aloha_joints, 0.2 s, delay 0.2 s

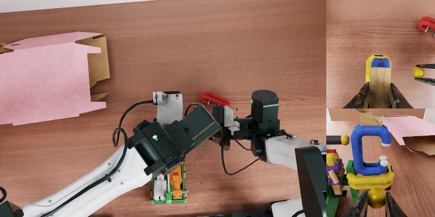R joints 3 93 22 30 -75 -39, 248 -68 126, 12 98 -18, 99 -13 -1, 16. L joints -58 87 76 -60 -25 -52, 237 5 211, 51 -2 -86, -4 -100 1, 16. Camera 38 20 909, 33 -1 -94, -7 -100 -1
[-1.014, 1.517, 1.327, -1.049, -0.441, -0.903, 0.17, 0.053, 1.615, 0.391, 0.518, -1.311, -0.688, 0.17]

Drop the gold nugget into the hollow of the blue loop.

[-1.035, 1.495, 1.224, -0.970, -0.476, -0.922, 0.14, 0.053, 1.615, 0.391, 0.518, -1.311, -0.688, 0.12]
